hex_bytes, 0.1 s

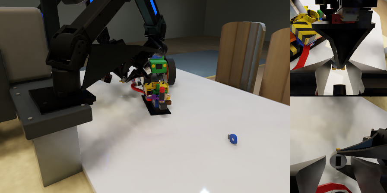R -85 258 865, -65 76 7, -51 -51 70, 40. L -92 262 874, 47 50 -73, -59 -44 -68, 27. Camera 383, 0 37 93, 100 0 0

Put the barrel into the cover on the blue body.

8028037FB8008008008F3800800800800800800D1B
